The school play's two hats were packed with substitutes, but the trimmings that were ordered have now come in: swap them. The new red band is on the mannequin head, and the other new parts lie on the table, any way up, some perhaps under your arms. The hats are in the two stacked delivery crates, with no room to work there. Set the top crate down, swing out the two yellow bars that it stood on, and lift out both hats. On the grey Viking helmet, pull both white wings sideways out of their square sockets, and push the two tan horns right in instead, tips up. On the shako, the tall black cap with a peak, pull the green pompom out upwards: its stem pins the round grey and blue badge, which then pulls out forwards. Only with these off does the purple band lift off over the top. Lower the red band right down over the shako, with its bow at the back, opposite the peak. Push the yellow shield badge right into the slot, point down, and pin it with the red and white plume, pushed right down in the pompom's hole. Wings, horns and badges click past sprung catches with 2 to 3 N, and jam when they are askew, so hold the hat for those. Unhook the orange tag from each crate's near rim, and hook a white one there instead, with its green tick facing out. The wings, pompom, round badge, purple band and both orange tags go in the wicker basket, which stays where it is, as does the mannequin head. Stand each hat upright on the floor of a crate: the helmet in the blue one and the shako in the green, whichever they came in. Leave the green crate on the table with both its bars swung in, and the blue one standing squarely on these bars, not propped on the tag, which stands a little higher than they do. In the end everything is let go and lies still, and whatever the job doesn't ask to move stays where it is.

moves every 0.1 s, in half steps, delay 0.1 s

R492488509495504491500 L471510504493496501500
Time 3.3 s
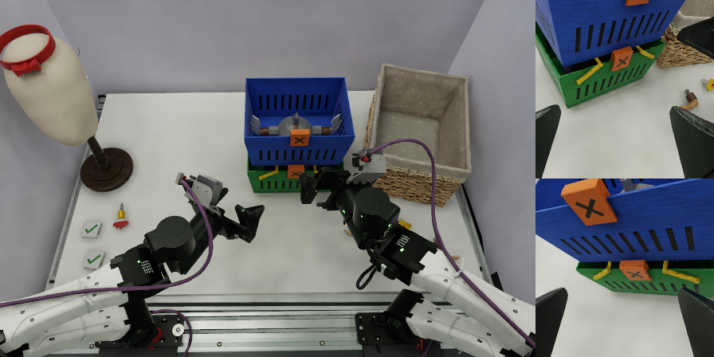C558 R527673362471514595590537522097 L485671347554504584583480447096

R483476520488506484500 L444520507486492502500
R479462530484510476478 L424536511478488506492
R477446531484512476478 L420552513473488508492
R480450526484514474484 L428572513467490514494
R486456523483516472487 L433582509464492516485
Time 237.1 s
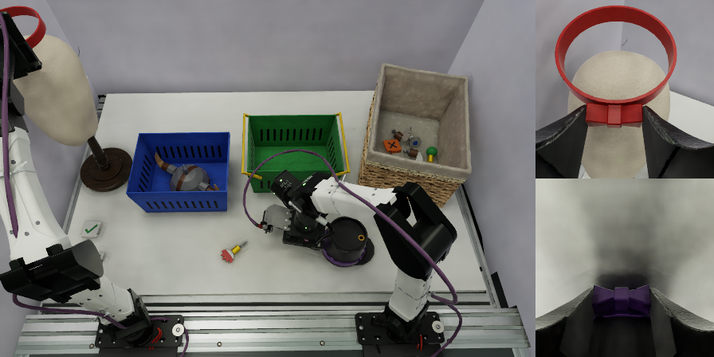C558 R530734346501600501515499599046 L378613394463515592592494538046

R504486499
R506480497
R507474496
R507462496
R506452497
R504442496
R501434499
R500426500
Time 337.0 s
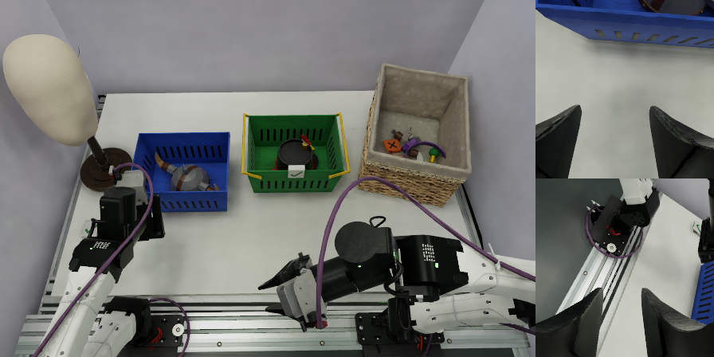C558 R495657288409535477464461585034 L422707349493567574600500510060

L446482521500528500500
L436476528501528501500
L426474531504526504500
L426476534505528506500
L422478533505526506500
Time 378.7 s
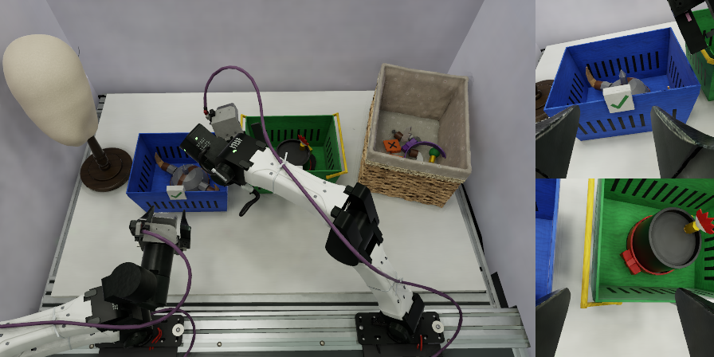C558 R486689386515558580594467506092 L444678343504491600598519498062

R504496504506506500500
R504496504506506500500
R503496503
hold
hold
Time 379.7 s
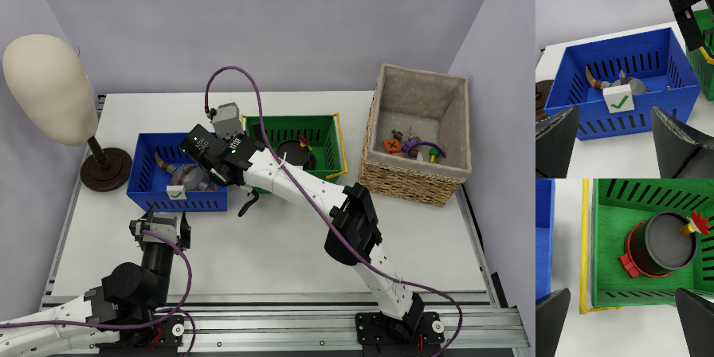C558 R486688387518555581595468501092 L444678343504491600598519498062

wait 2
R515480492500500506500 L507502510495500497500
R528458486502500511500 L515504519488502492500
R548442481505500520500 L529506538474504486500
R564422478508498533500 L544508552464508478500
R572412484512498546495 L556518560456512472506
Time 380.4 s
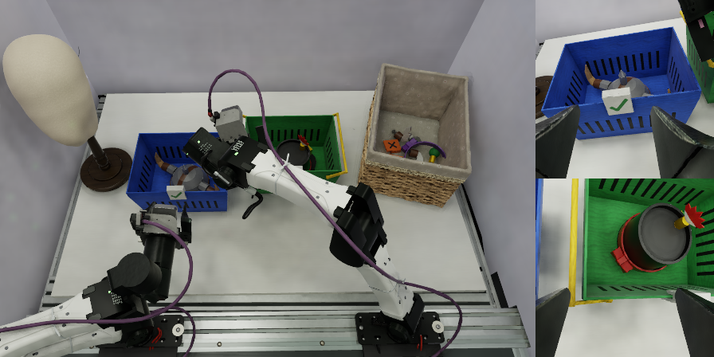C558 R490688384519556581594466502092 L445677347501496600599515500062

R571416490513498556495 L565530560451516469506
R574440501511498557492 L568532555450518465508
R571466504508496554500 L566526553450518462500
R566482502507492553500 L565518552451516461506
R565484501508490554500 L564512550451514461500
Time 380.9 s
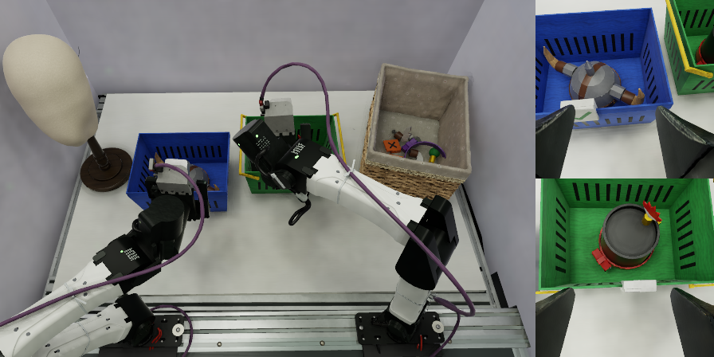C558 R509678381509555583599490496084 L454680360506524597600500494071

R534480502507488544500 L549508531465512470500
R534474502510486544500 L548506530466512471500
R537476505512486546500 L545502529466510471500
R530492500508484536500 L535492530474506475500
R545488502509486537500 L539494538472504474500
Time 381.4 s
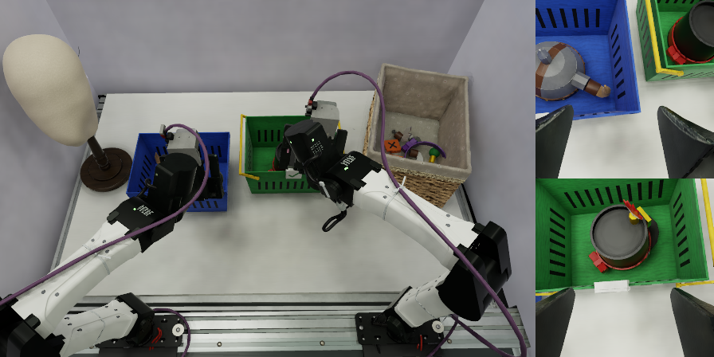C558 R523679380498554584599512494084 L462683369517547587598482491074

R544480504512484540500 L539500535468506473500
R530490500511482533500 L534494532473504476500
R540492502511484533500 L538496539470504476500
R538494506511482536500 L539502535467506476500
R528502502510482532500 L535496533473504479500
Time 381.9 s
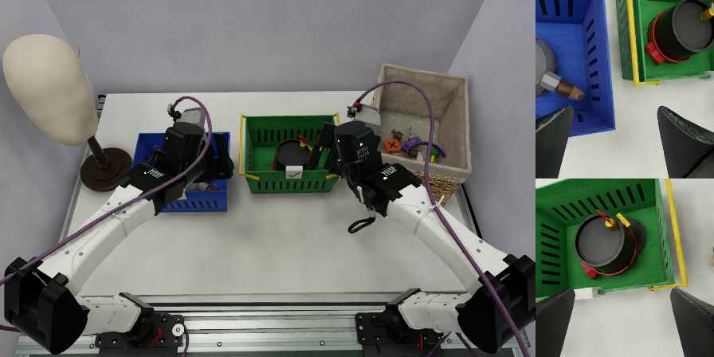C558 R536680381491552585595530492084 L468684377525560576595469494074

R531506505510482529500 L535502536473504479500
R517502507511480528500 L531504526474504480500
R510504505510478526500 L534500529477504480500
R508500506512482522500 L526498525481502482500
R500494506512482519500 L522502518485500486500
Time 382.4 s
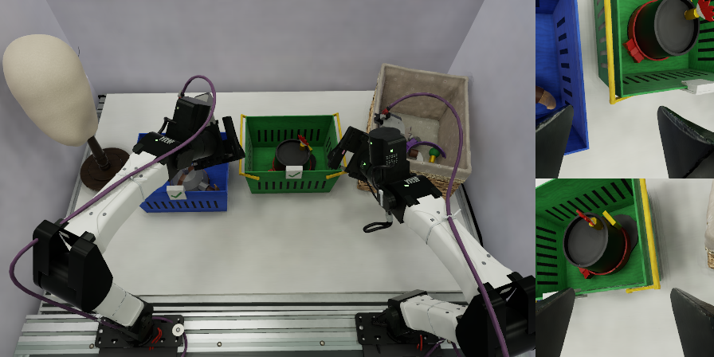C558 R547686382485552584590542490084 L475686384534569564591458498074

R490490504515482516500 L518502514491500490500
R487488504513482515500 L516500515493500493500
R490492504515486514500 L513500515496500493500
R493492504514486512500 L513498518496500493500
R494494505514488512500 L510498518497498494500
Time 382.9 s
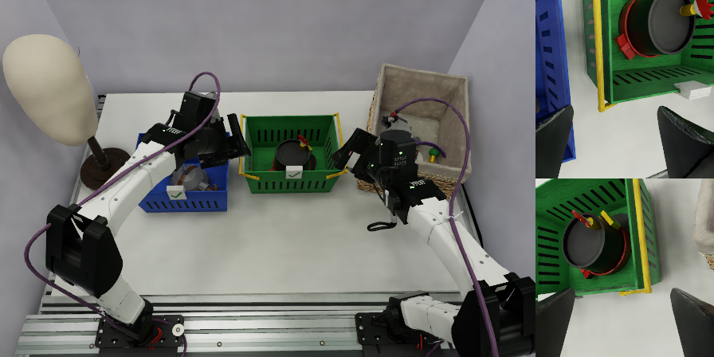C558 R549689383480551584588547492084 L478689386537572558589454501074

R494492505512488511500 L512496519497498494500
R493490504512488511500 L508496517
R489490502511488509500 L505492514
R487490501511488509500 L501490510
R486490499509488508500 L501486510
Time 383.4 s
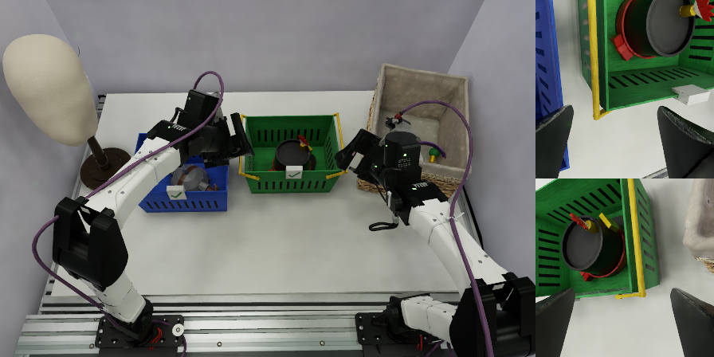C558 R550689383479550584586550493084 L480691387538573556588452502074

R487490501511490506500 L500486508
R487490501511490506500 L500486508
R489488499510490505500 L500488508
R492484500508492503500 L498492507
R494482503508496503500 L498496504
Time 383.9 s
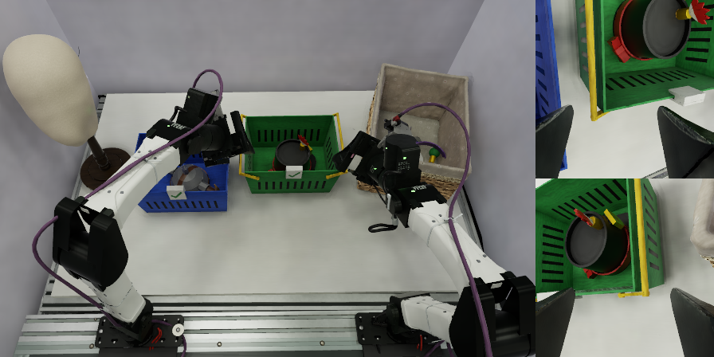C558 R549690383474548584585552496084 L480689388539572557587451502074

R497486500506498500500
R500494500
hold
R503506500
R503506500
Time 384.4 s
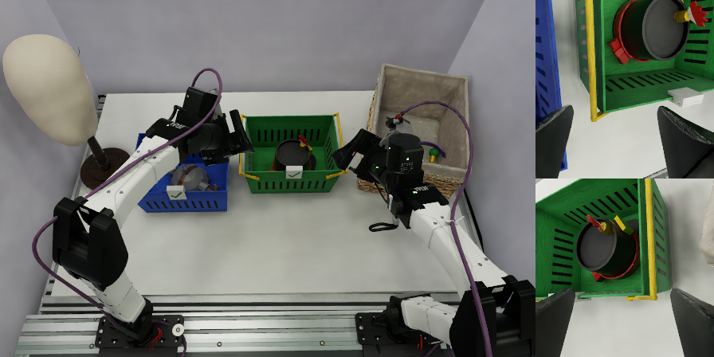C558 R548687383473544586585553500084 L480689389539572557587451503074

R503506500
R503506500
R503506500
R503506500
R503506500
R503506500
R497520505500498497500 L508516506503498497500
R491536514503498497500 L515530511504496496500
R486546518 L520542514504496496500
R480546520 L523554511
R473528521506498500500 L520552514
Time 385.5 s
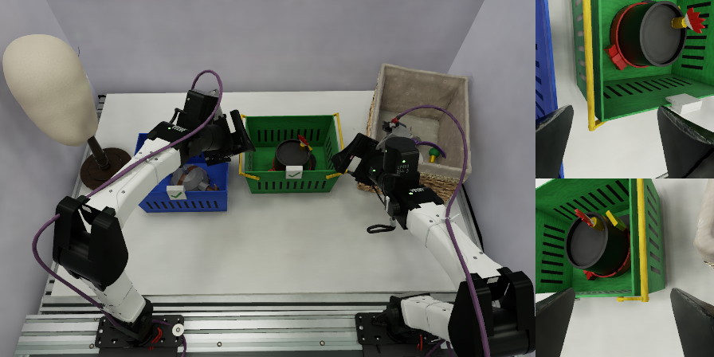C558 R548694384473546584586552499084 L481691390540570559586449503074

R472514523510498502500 L522546513
R479504519510500502500 L518536505
R484508515507502502500 L517532501
R485508513507502502500 L514532501
R485506513505502503500 L511532498
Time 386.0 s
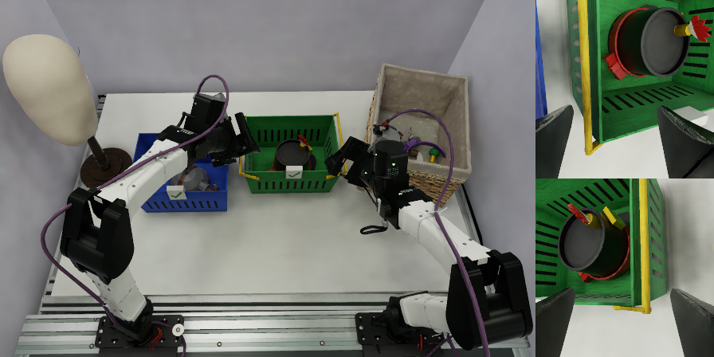C558 R545698386472546585586551501084 L484696393541569560585448503074

R487506509 L510532496
R490500507 L505528493
R491496505 L503522492
R491498502 L503522492
R491498502 L502522490
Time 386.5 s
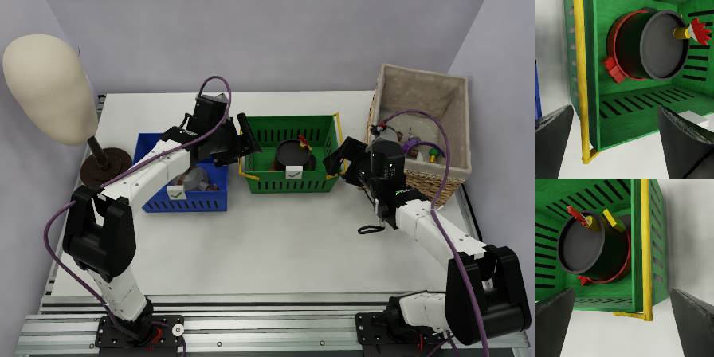C558 R544699387473545585586551501084 L485697394541569560585447503074

R493500501 L502520490
R496500501501500501460 L500512494499500501470
R499500501501500501460 L500506500500500500470
R500500500500500500471 L500500503500500500477
hold
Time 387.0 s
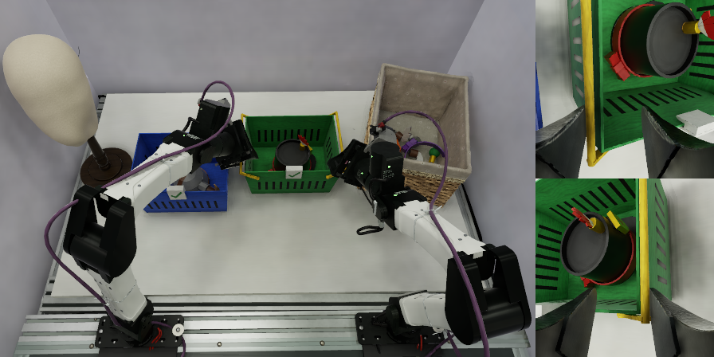C558 R543699388472543586586551502045 L485700393539570559586449503045

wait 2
L500496500
R500494500 L500490500
R500490500 L501482501
R500484500 L503476500
R500478500 L503470500
R500478500 L503472500
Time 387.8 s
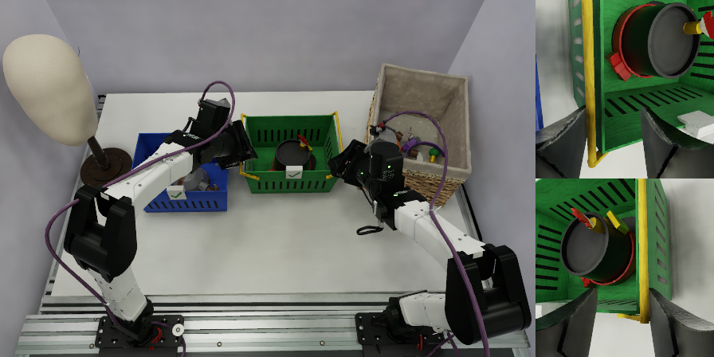C558 R543699387472544586586551501044 L485700393539570559586449504044

R499474501 L503476500
R500474503 L501482499
R500474503 L501484499
R498474504 L503482500
R498474504 L503482500
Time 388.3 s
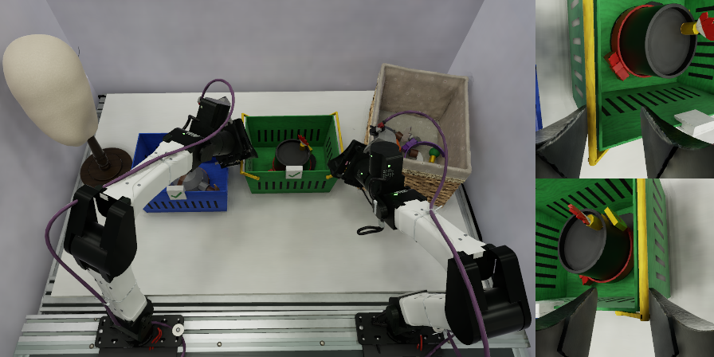C558 R543699387473545585586551501044 L485699393539571559586449504044

R500474503 L503484500
R500482500 L501490499
R500490497 L500496497
L500496497
L501496499
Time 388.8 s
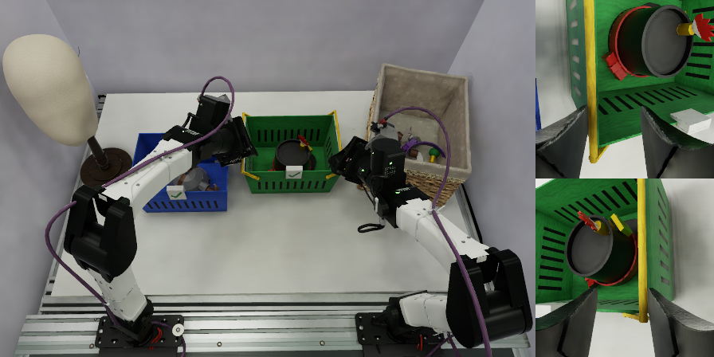C558 R543696388472543586586551502044 L485697393539571559586449504044

L503494500
L503496500
L503496500
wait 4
R499500501500500500486 L500496500501500499486
R499500501500500500486 L500496500501500499486
R499500501500500500489 L500496500501500499490
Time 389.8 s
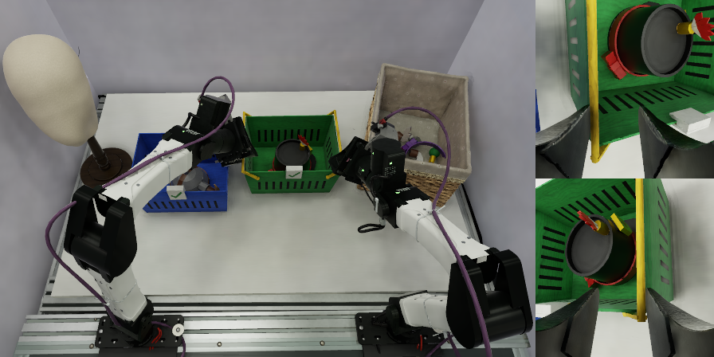C558 R543696387472544586586551501036 L485697393539571559586450504036

L501496501
L501496501
L501496501
R490500501 L513496499503500500500
R482500500 L521496497
R476500500500502494495 L529496496503500506494
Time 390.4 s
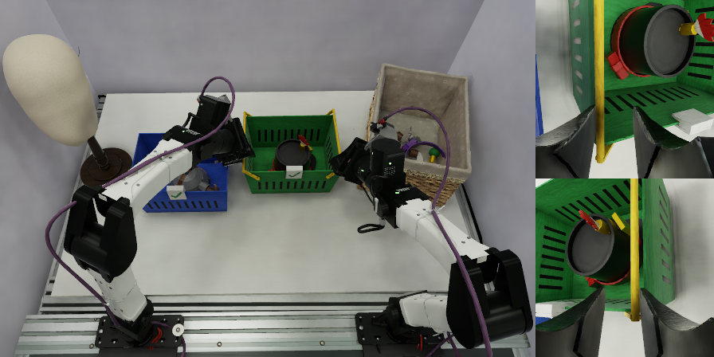C558 R542696387472544586586551502030 L485698393538571559587450504031

R477502502500502492495 L534498496502500509494
R480506505501504483500 L541500498502500514495
R483514505498506477500 L537506502500498521500
R483520505496506471500 L521528505495494531500
R484522503496506469500 L508546503490492536500
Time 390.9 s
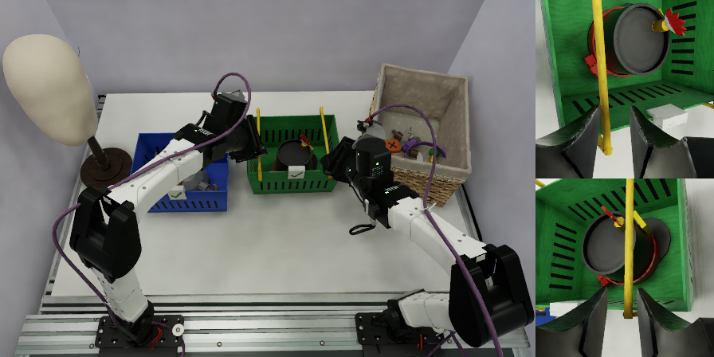C558 R535694387473543586588547505026 L494692392539568562588452498026

R489522502496508466500 L503552500488490540500
R490522501496508466500 L501550499488492540500
R490522501496508466500 L503544497489492542500
R491522502496506466500 L502542496491492541500
R503522503497506473500 L490542495491492535500
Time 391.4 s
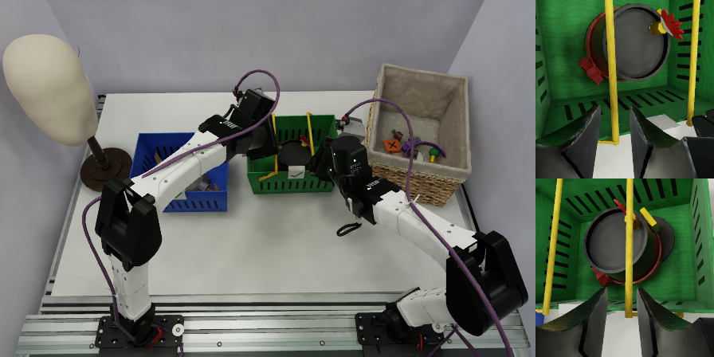C558 R528694387479546586594534504026 L502693393528573562593464500026

R513522502497506479500 L476544494490492528500
R520522501497506484500 L468544494489492523500
R518520502496504487500 L467538500490494519500
R514504498496504490500 L473518497493494517500
R513492494496502490500 L473500494493494517500
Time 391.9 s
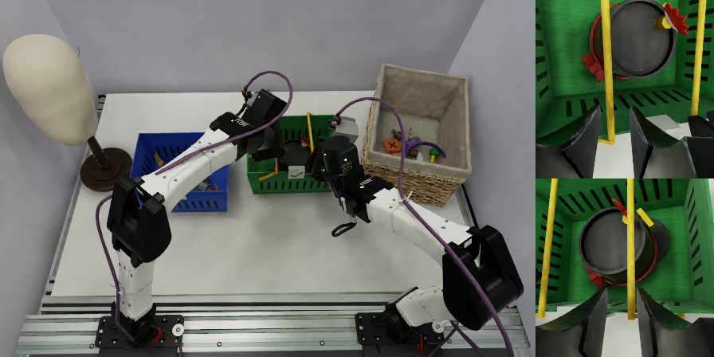C558 R528695387484547587596528503026 L503694392522576561596471501026

R510478491498502491500 L478476487494496514500
R509466489499500493500 L478458485495496512500
R509458484 L478456482494496511500
R511450482 L480466478492496512500
R511448482 L453482475495496512500
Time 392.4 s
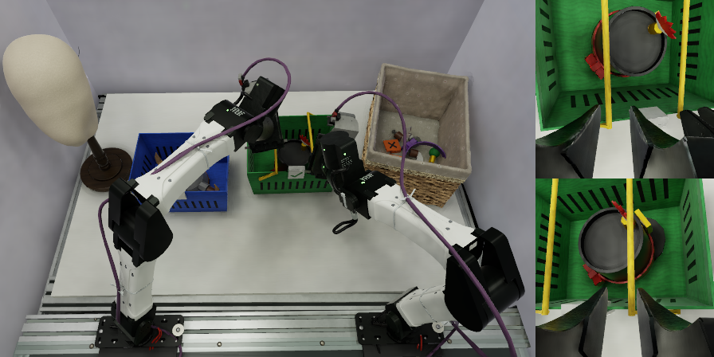C558 R528691387485549586597525502026 L501684392521575563596472502026

R511450482 L426496475501496513500
R511468485 L426512478499496511500
R496486487 L413494481508498509500
R481498490499502493500 L406472501517496504500
R466504492500502494500 L394476501520498504500
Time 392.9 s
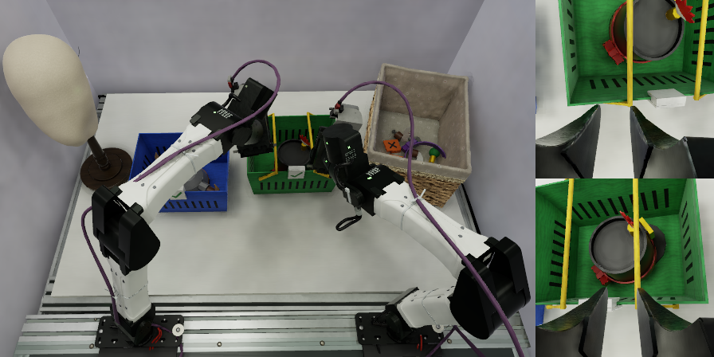C558 R528683385485548587597525503026 L493682386518576562597475503026

R475506499500504494500 L416484503515498505500
R471514504500506494500 L422494503515500505500
R466514507500508494500 L425506503512502508500
R451510509502508496500 L408524499511502512500
R440508508504508496507 L397522501511500512506
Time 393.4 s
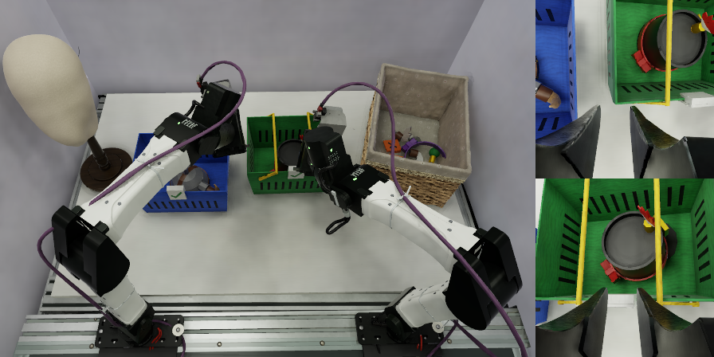C558 R520684384486548587598520505026 L477679386515571569597476503026

R440508508504510496507 L398514503514502509506
R441508510506510495505 L404512500514504509505
R440506511507510496500 L405514502514504509500
R443506511507510496500 L406514501511504509500
R443506511507512496500 L408516499511506509500
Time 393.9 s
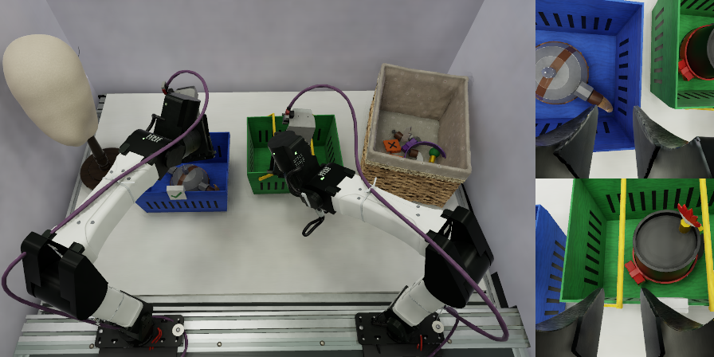C558 R505686384487547588599516506032 L458681385510567573598480504031

R440504511507510496500 L405516499509506510500
R439504509507510496500 L407518498509506510500
R440508508506510495500 L409518498509506510500
R444512507505512493500 L409522498508508509500
R447516507503512492500 L411526497508508509500
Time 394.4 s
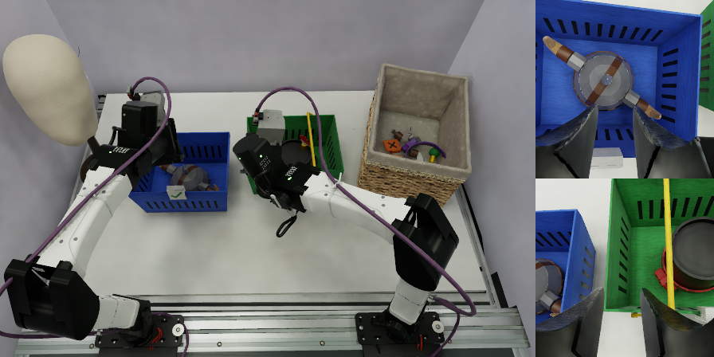C558 R490685385489543590599514506032 L438683385505563577599484506031

R449520506503510492500 L411528497508508509500
R471520504500510492500 L442524498504510507500
R476522503500510492500 L446524500505510506500
R480522505500510492500 L448524501507510505500
R476520506502508493500 L439530498507508505500
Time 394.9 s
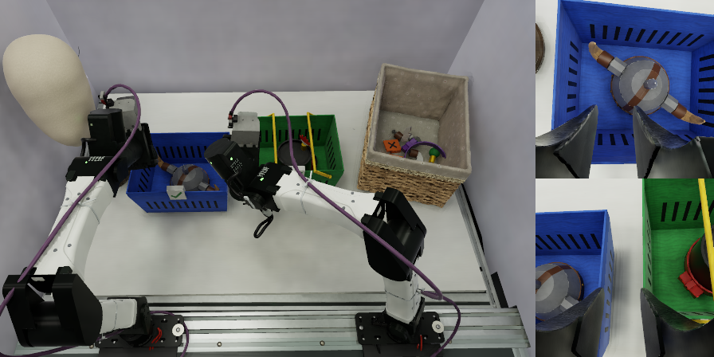C558 R479687386491541591599511505032 L423685385503560580599487506031

R476524503500508492500 L441528497505506506500
R489524502499506493500 L466518498504510504500
R493522504499508493500 L477518502505510503500
R498522504500508494500 L483524502505510503500
R496522504500508494500 L482530500503506503500
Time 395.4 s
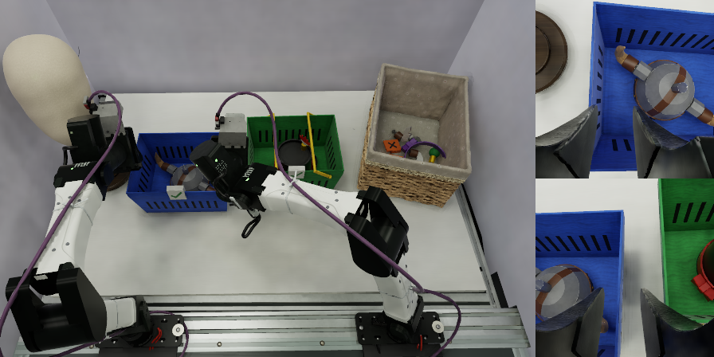C558 R473688387492540591599510504032 L414688385502558581599489505031

R496524501500506494500 L480530499501506501500
R496524501500506494500 L482526500
R497520503500506494500 L482528500
R497518505500506494500 L484534501501504501500
R497518505500506494500 L486536499
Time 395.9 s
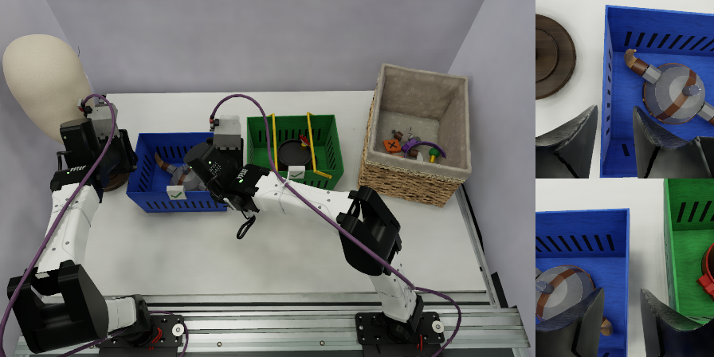C558 R471690387493539592600509504032 L411689385502556583599490504031

R503518503499506496500 L490534498
R507520502497506494500 L493528498
R510518499497504494500 L496524498
R508516500499504496500 L497526497
R510516499499504496500 L497528497494504500500
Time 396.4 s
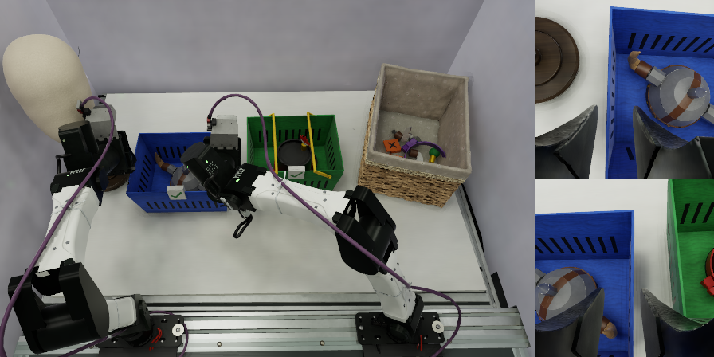C558 R470690388494539592600509503032 L409690386502555584599490504031

R510518499499504496500 L496528496494504500500
R508516500499504496500 L497526497494504500500
R508516500499504496500 L499520496
R507518499497504494500 L501508499
R506514497
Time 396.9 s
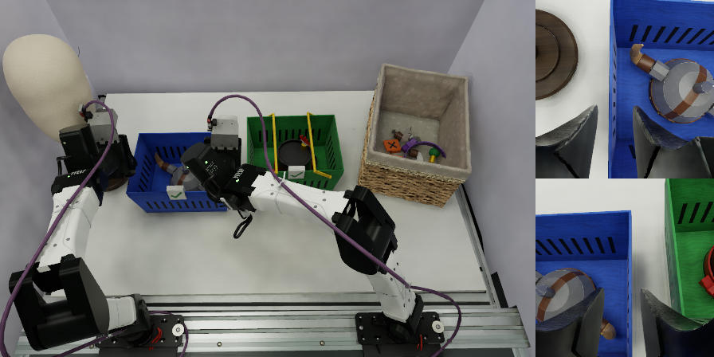C558 R470691388495539592600508502032 L409694385504557582600490502031

R504508499 L500496503
hold
R499494499
R497494500
R497494500
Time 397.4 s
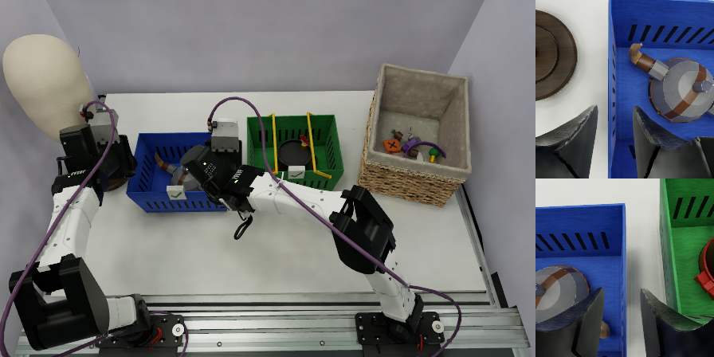C558 R471693388497540592600505501032 L409694385504557582600490502031

R497494500
R499494501
R499494501
R499494501
R499494501
R499494501
R497502505503498503500 L498508507
R497512508 L497518511503498500500
R495524512504498504500 L495532518
R496538514 L495542521504496502500
R499552517 L496550520
R500554518 L498546515
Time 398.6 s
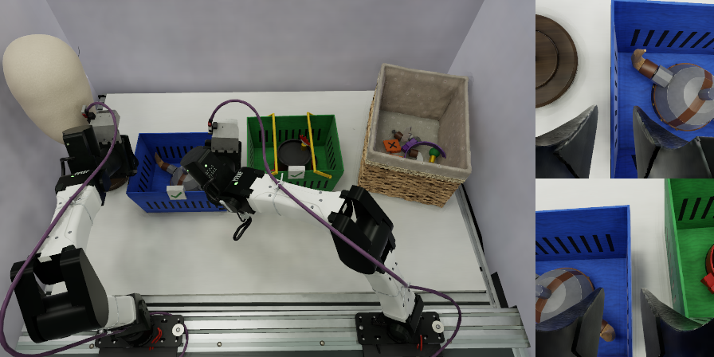C558 R470694388496538592600509501032 L408698388504556583600491501031

R503550519 L498534513
R505546517 L499526511
R506540516 L500524508
R506538516 L503526506
R506538513 L501524501
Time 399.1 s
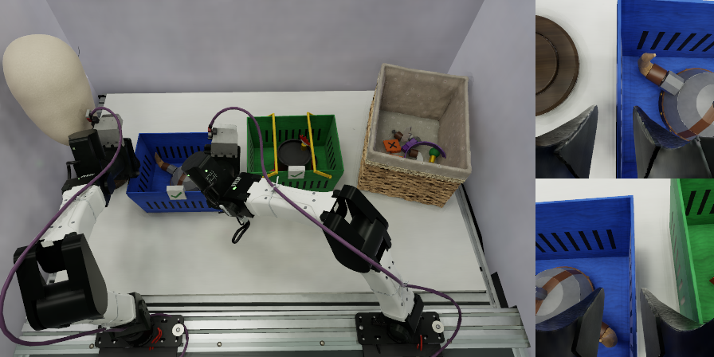C558 R469699390496537593600509501032 L407703391503555584600492502031

R505538512 L503524500
R505540512 L503524500
R505538512 L504524499
R507536510497496497500 L504524499
R507532507497496497500 L504518496
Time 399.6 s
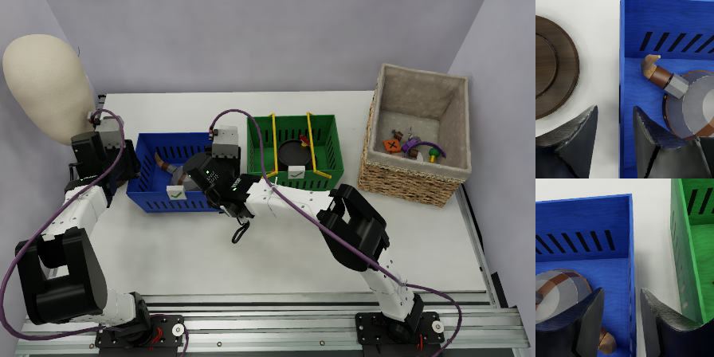C558 R469701391496537593600510500032 L407705392502554584600492502031

R507528507496496496500 L504516496
R505524506496496496500 L506514495
R505524506496496496500 L505514493
R505524506497496497484 L506516492496498498485
R504522504497496497484 L506516492496498498485
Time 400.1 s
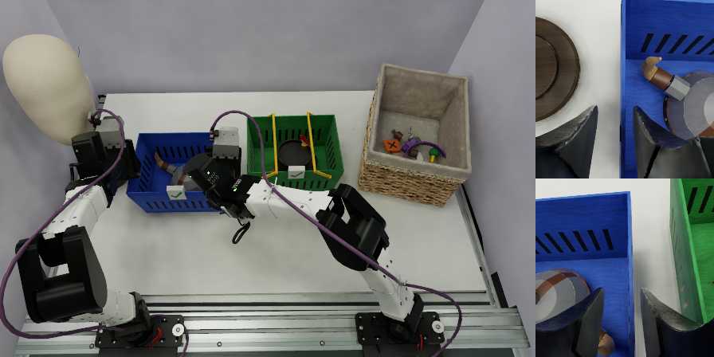C558 R469702391496537593600510500030 L407705392502554584600492502029

R503518503497496497488 L506514492496498498488
R497510500 L504508496
R496500498 L504502499
hold
hold
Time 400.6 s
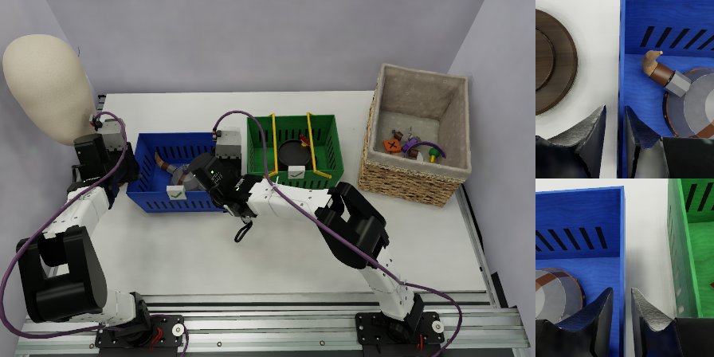C558 R471705393496538592600508501016 L407707391502555583600491504016

R499498499500500500484 L500500500500500500484
R499498499500500500484 L500500500500500500484
R499498499500500500490 L499500499500500500490
L496500498
L496500498
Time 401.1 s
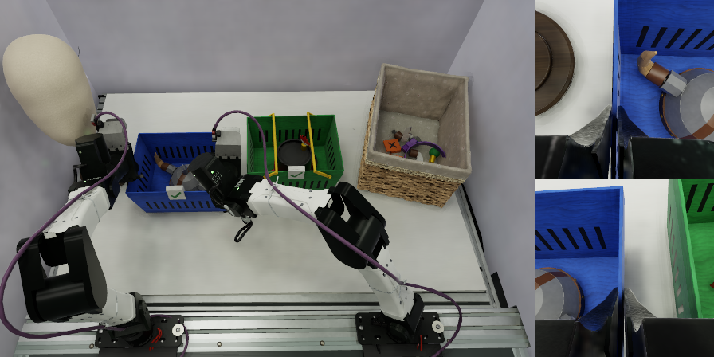C558 R471705393496538592600507501004 L408707391503555583600491503004

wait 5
R499482496 L500484497
R499466493 L500468494
R499446487 L499448487
R500424479 L501428480
R500398473 L501400475
R502374469505502509497 L503376476507502499496
R502344466508504512497 L506350476511502498496
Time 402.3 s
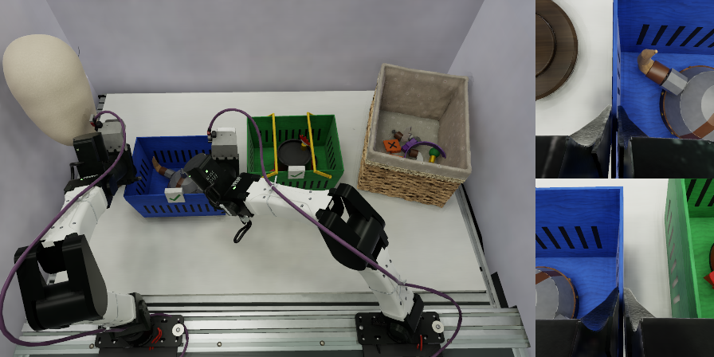C558 R470704389496542591600502503003 L408705387501561579600493505004

R507356478511504512497 L510362491517504498496
R510348475511506512497 L512354489519506497497
R512344468511506512497 L515350484519506497497
R512326462509506510497 L515334478517506495497
R512348468511506512497 L515354484520506495497
